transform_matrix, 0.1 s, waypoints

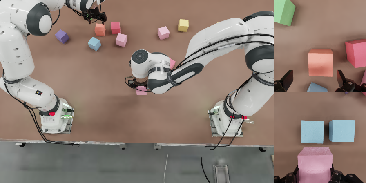R 104 -6 120, -1 -2 -100, 4 -100 2, 54. L 590 310 98, 1 2 -100, -8 -100 -2, 86. Camera -311 4 1156, 35 1 -94, 2 -100 -1
right matrix: 0.999 0.036 -0.011 0.104 0.035 -0.999 -0.023 -0.006 -0.012 0.023 -1.000 0.120; gripper: 0.054
left matrix: 0.997 -0.082 0.009 0.590 -0.082 -0.996 0.021 0.310 0.007 -0.022 -1.000 0.098; gripper: 0.086

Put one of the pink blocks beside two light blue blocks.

right matrix: 1.000 0.012 0.005 0.103 0.012 -1.000 -0.006 0.001 0.005 0.006 -1.000 0.119; gripper: 0.040
left matrix: 0.997 -0.079 -0.001 0.592 -0.079 -0.997 -0.002 0.303 0.000 0.002 -1.000 0.094
